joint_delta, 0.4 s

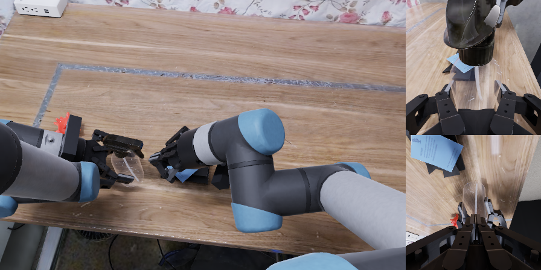R joints -167 -78 130 -164 -50 123, 417 145 137, 14 69 -71, -98 21 1, 1. L joints -172 -64 133 -157 -152 92, 434 223 61, 11 -88 -47, -99 -12 0, 56. Camera 13 8 877, 54 5 -84, 10 -99 0

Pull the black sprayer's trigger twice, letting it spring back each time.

R488459502545505486499 L500478498523500500460
